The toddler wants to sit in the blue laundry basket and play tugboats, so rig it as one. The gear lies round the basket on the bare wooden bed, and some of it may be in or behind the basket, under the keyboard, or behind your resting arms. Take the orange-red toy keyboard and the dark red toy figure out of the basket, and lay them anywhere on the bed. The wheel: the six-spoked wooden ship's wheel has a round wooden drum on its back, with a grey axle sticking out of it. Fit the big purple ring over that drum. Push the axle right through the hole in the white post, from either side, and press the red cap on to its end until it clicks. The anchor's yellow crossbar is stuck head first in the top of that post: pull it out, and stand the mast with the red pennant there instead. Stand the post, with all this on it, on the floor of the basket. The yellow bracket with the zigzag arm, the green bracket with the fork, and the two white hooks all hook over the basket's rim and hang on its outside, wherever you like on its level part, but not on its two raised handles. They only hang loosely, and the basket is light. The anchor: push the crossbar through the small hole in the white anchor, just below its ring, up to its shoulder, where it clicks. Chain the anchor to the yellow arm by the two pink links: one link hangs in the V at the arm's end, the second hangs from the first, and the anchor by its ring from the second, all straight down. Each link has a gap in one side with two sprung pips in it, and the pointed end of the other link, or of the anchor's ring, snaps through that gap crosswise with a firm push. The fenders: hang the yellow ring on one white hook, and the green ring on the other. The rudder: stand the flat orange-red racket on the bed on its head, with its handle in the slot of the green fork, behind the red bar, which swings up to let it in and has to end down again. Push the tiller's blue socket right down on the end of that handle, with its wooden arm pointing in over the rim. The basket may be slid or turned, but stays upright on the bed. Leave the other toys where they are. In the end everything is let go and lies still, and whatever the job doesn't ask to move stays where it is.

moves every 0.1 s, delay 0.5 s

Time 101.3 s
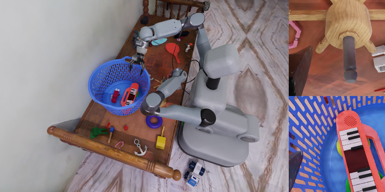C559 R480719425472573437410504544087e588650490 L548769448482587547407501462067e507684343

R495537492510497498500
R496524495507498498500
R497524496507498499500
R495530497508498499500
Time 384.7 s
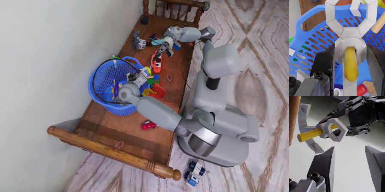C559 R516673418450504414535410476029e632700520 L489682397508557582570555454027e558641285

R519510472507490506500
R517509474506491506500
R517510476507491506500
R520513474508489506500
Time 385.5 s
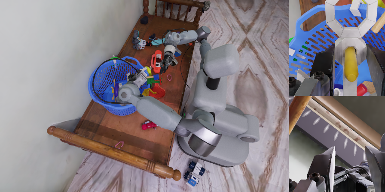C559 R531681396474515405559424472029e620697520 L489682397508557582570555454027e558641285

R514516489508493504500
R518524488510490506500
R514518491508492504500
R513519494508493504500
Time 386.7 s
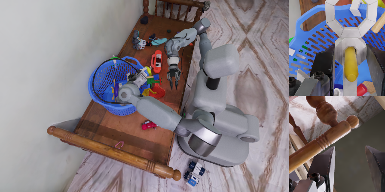C559 R550703382502545411582448476029e612675514 L489682397508557582570555454027e558641285

R512525508509493504500
R513530510511492504500e500481490
R511525508510494503500e502476488
R510525512511494504500
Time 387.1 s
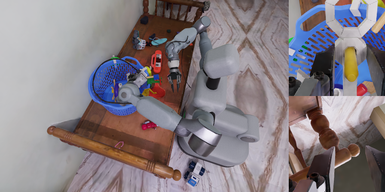C559 R556715384509559420588458479029e610669512 L489682397508557582570555454027e558641285

R510528517512493504500
R510524514510494502500e504480488
R509522516510495503500e507474484
R508526523513494504500
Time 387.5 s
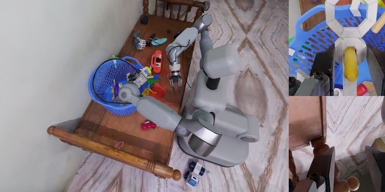C559 R560724387513569428592464482029e610664509 L489682397508557582570555454027e558641285

R507522519511495503500
R506520521510496502500e507479485
R506521527512495503500e511474481
R505520527512496503500
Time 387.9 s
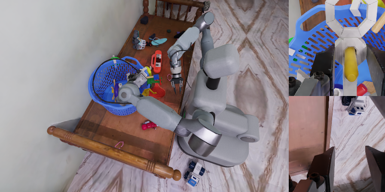C559 R564734394515580441595472486029e611657505 L489682397508557582570555454027e558641285

R504518527511497502500
R504518530512497502500e510479481
R503517531512496503500e511473474
R502516534513497503500
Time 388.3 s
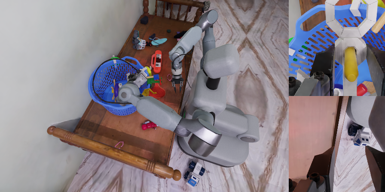C559 R566744403515589457597479489029e614650500 L489682397508557582570555454027e558641285

R502514535512498502500
R502514534512498502500e508481477
R501509521507499501500e507478473
R500508524508499501500
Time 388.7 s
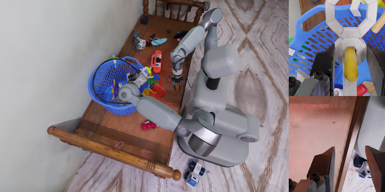C559 R568751415513595473598484491029e617643493 L489682397508557582570555454027e558641285

R499510532510499502500
R500512535511499502500e503486478
R501508522507499501500e502485476
R500508524508499501500
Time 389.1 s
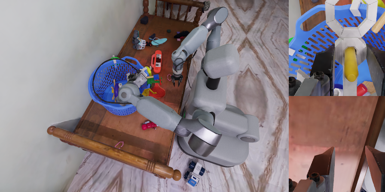C559 R568757428511599489599488492029e620635485 L489682397508557582570555454027e558641285

R499511531510498502500
R501512535511498502500
R502508522507499501500e497489478
R502508522507500501500e494487474
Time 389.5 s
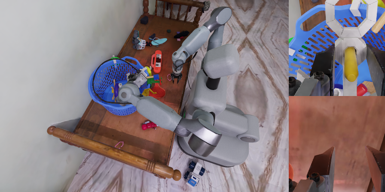C559 R568761439509600500599491493029e621631479 L489682397508557582570555454027e558641285

R500510533511499502500
R501511534511498501500
R502508522507499500500
R502507518506500501500e490495486
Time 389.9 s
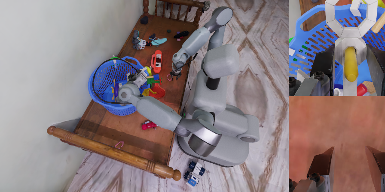C559 R568765450506599513600495495029e620628473 L489682397508557582570555454027e558641285

R501507519506499501500e489495484
R502506517505499500500
R501505514504499501500
R501504511504499501500
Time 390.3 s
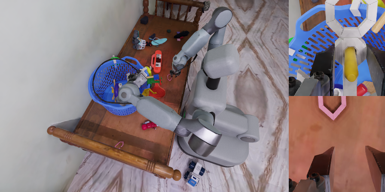C559 R568769461503597526600498496029e616625466 L489682397508557582570555454027e558641285

R501503509503500500500
R500502508503500500500
R499502508
R499502508503499500500
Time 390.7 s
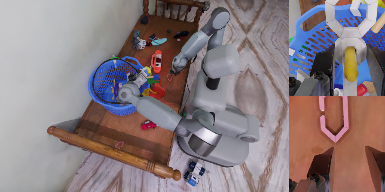C559 R567771468501594533600500497029e612624463 L489682397508557582570555454027e558641285

R500502508e493499493
R500502505
R500501503
hold
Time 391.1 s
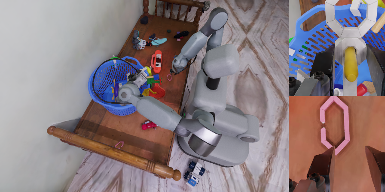C559 R568772471501593537600500497029e609624462 L489682397508557582570555454027e558641285

hold
hold
R499512503
R500524506501500501500
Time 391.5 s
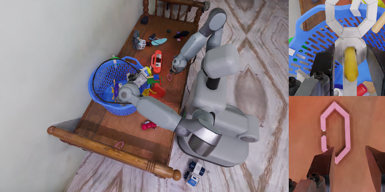C559 R568773473501592538600500498029e606625462 L489682397508557582570555454027e558641285

R503529507
R504527506
R503522505e471511501
R501516506e477508496
R501512506
R500510505
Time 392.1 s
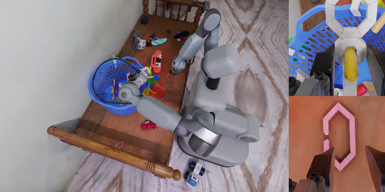C559 R567780475499592539600502498029e599627464 L489682397508557582570555454027e558641285

R500508504
R500507504
R500507504e490504498
R500507504e490504497
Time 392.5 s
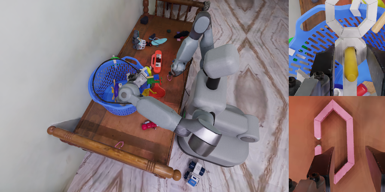C559 R568788477500592539600501498029e589632466 L489682397508557582570555454027e558641285

R500505503
R500503501500500500488
R499502501500500500488
R499501501500500500475
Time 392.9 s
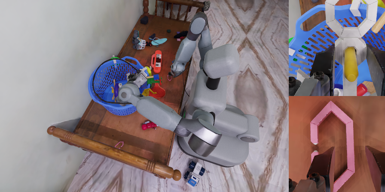C559 R568791479500592539600501498029e585634467 L489682397508557582570555454027e558641285

R499501501500500500481
R499500500500500500491
R499500500500500500495
R499500500500500500495
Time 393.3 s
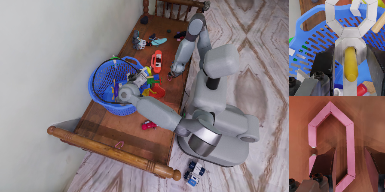C559 R568793479500592539600501498019e583635466 L489682397508557582570555454027e558641285

R499500500500500500495
hold
hold
hold
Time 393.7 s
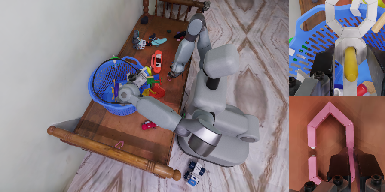C559 R568792479501592539600500498006e587633465 L488682397508557582571554455027e556642286

hold
R500485499 L491506502501497495490
R500470499 L481512504501494490490
R498468501 L479515503501494490490
R494470497497503501495 L481513503501495491490
R491468492494505500495e549487504 L481512504501494490490
R485465492493506501495e550492510 L480513504500494490490
R488477493495504502495 L487509502500497494490
R487478493494504502495 L487509502500497494490e486508503
R488474487491506500495 L484510504501495491490
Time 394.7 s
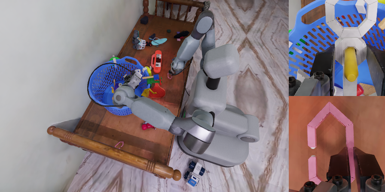C559 R568782477502593536600499497006e597627462 L482687399509554583580546461027e552642288

R482470489491507501495e526501510 L482512504502494490490
R486479493494505501495e518503511 L487509502501496494490
R489483494495504502495 L489507503500497495490
R492484493495504501495 L490505503501497495490
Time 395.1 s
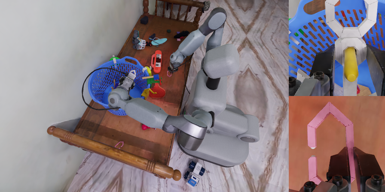C559 R565771473505596527599498490006e612624464 L475691400510553584587536467027e546644291

R491485494495503501495 L491506502501498495490
R492487495496502500495 L493505502500498496490
R494490496497502500495 L494504502500498497490
R495492497497502501495 L495503502500499497490
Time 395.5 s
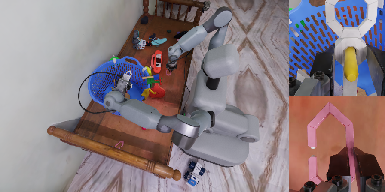C559 R560762470507598516598496482006e619625466 L469695401510551586592527473027e541647293

R496493497497502501495 L495503501
R497493497 L496502501501499498490
R497493497498502500495 L497502502e496506498
R497493497 L496503501500499498490
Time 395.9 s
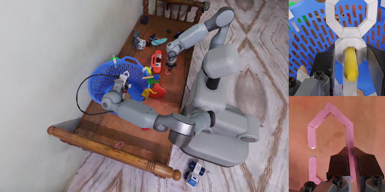C559 R557757467507599510598495479006e622625467 L467697402510550586595522476027e538648295

R497496499 L497501501
R499498499
hold
hold
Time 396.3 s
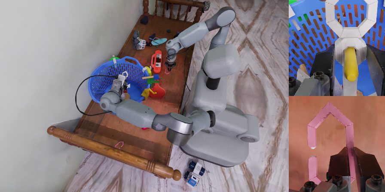C559 R556754466508599507597494477006e623625467 L465698402510549586595520478027e537649295

hold
R495487494495504500495 L493505502501497495490
R489475488491507499495 L485510504501495491490
R482469488490507500495 L480515504501494490490
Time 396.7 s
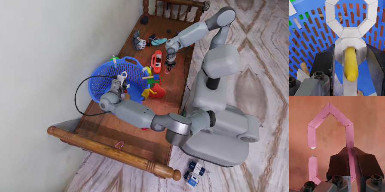C559 R556753465507600506597494477006e623625467 L464698402510549586596518478027e535650296

R487480493494504501495 L487508502500496494490
R488480493494504501495 L492496506500498496490
R488473487490506500495 L493484512501498496490
R483468487490507501495 L492482514501497496490
R488480494494505501495 L494488508
R489481493494505500495 L497496503e497504498
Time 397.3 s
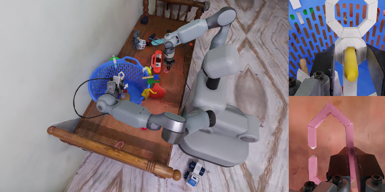C559 R551742460509599492594489469006e624626468 L458702404510547588599506485027e531652299

R488474488491506499495e496499498 Le497506496
R484469488490507500495e496499498
R489481495494505501495
R489482494494505500495
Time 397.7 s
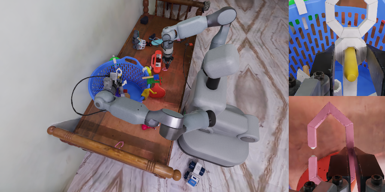C559 R547733456508598481592486464006e625626469 L456696408510545589599502488027e529652302

R488475488491507499495 L499501498
R484470488490507500495
R490482494494504500495
R489482493494505500495
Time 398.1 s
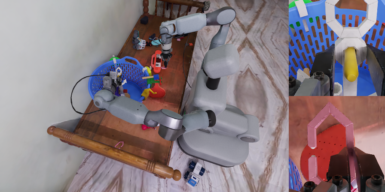C559 R543723451507595469589480459006e624626469 L456696409510545589599502488027e529653302

R486475488490508499495
R485474489490507500495
R484475490489508499495
R482473488487509498495
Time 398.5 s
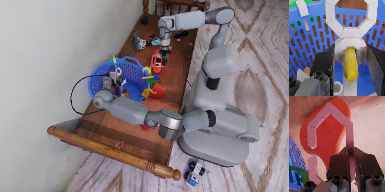C559 R538714446505590457585474455006e622626470 L456697408510545589599502488027e529653301

R485480492491507499495
R484479490489508500495e496503505 Le498505496
R481475487486510498495e494498496 Le498505496
R478480493486512497495 L501498501
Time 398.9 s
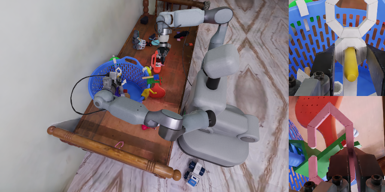C559 R533703440501583444579465450006e621628473 L456697408510545589599502488027e529653301

R478482493486512497495
R479486494486512496495
R479489495486512496495
R479493497486513495495e495501501
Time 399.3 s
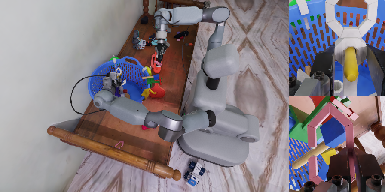C559 R526693435495571430572454448006e619631479 L455697408509545589599502488027e529654301

R480496497486512495495e495500499
R480499498487512495495
R480499497486512494495
R481498497486512494495
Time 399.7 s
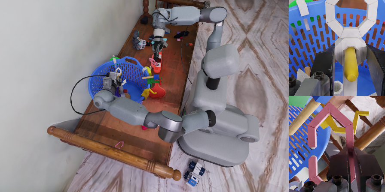C559 R516685432484555418560440448006e617632481 L456697408510545589599502488027e528654300

R481499497486512495495
R481499497486512495495
R481500496486511494495e491493487 Le498505497
R481500496486511495495e489491484 Le498505497
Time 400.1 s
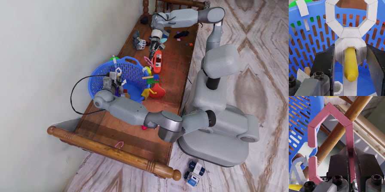C559 R507682430472538412547425453006e615633481 L456696408510545589599502488027e528654300

R480500496487512495495
R481501497487512494495
R481500495486511494495
R481500495486511495495
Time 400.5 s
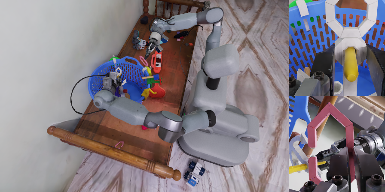C559 R498679428458520412534413464006e613632479 L456697408510546588599502488027e528655300

R481501495487511495495
R481500495487512494495e498500499
R481500494486511494495e499502503
R483496493485510495495
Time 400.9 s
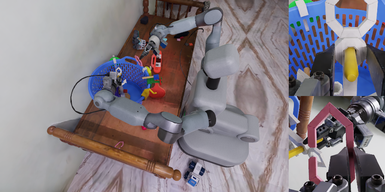C559 R489676427443505418523405478006e610629474 L456696408510545589599502488027e528656299

R482499493486511495495
R482499492487511495495e495502501
R482500492486511495495e495504506
R482496493485511496495
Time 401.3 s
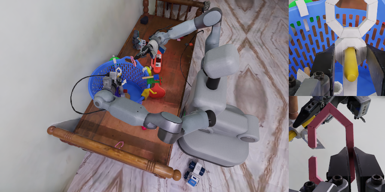C559 R480674426429493430514401496006e607628471 L456696408510545589599502488027e528656299

R482498490486510495495
R483499490488509496495
R486499492490507497495e490504503 Le498505497
R489499494492506497495e493506508 Le498505497
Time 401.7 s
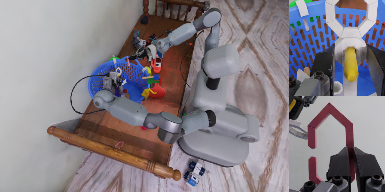C559 R471672425417484447509402515006e605628469 L456696408510545589599502488027e528656299

R494499497495503498495
R496499496496502499495
R494500500495504498495
R493499497495504498495
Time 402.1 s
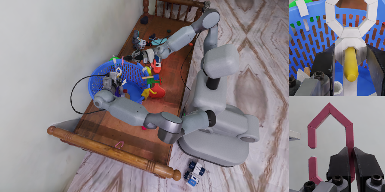C559 R463670423409481463507405532006e601629468 L456697408510546588599502488027e528656299

R493499496495503499495e493505506
R493499497496503499495e493506508
R493498499495504499495
R497498498497502499495
